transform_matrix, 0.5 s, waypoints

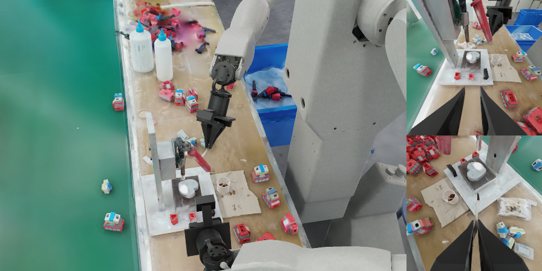R 344 -57 84, 32 52 -79, 82 -56 -4, 8. L 415 218 105, 2 -87 -49, -100 -2 0, 29. Camera 523 835 1027, -13 -70 -71, -98 18 0
right matrix: 0.470 0.825 0.315 0.344 0.641 -0.564 0.520 -0.057 0.607 -0.042 -0.794 0.084; gripper: 0.008
left matrix: 0.004 -1.000 0.016 0.415 -0.490 -0.016 -0.872 0.218 0.872 -0.004 -0.490 0.105; gripper: 0.029

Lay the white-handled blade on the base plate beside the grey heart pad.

right matrix: 0.774 0.397 0.493 0.401 0.200 -0.893 0.403 -0.031 0.600 -0.213 -0.771 0.086; gripper: 0.001
left matrix: 0.004 -1.000 0.016 0.415 -0.490 -0.016 -0.872 0.218 0.872 -0.005 -0.490 0.105
